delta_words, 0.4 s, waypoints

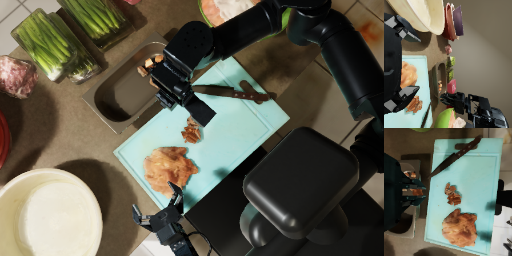R -53 882 221, -3 100 3, -67 0 -75, 17. L -120 873 -38, -53 24 81, 84 1 55, 107. Camera 1012, 0 99 16, 100 0 0

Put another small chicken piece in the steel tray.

R left 73 down 17 away 62 tipnear 4 cw 24 tipleft 9 close 5
